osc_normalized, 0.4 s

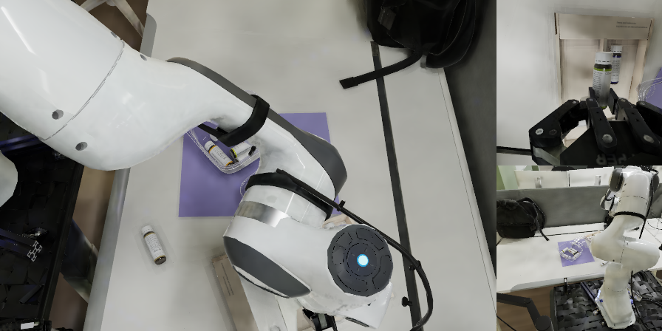R 600 -204 97, -9 21 -97, -35 91 23, 23. Camera 525 -445 878, -1 53 -85, 100 2 0

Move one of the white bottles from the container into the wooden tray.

[0.003, -0.001, 0.002, -0.004, 0.001, 0.006, 1.00]
